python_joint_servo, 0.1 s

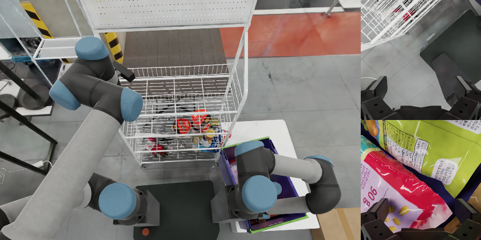R joints -274 25 92 -187 -72 -51, 192 -481 -609, 32 30 -90, -65 -62 -44, 85. L joints -204 -117 116 -88 -90 17, 326 249 314, -2 0 -100, -66 -75 1, 85. Camera -100 27 985, 47 -1 -88, -4 -100 -1
right.servo_j([-4.778, 0.444, 1.600, -3.269, -1.261, -0.886])
right.gripper.move(0.085)
left.servo_j([-3.566, -2.038, 2.022, -1.542, -1.573, 0.289])
left.gripper.move(0.085)

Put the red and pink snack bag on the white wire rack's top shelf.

right.servo_j([-4.763, 0.427, 1.631, -3.256, -1.241, -0.878])
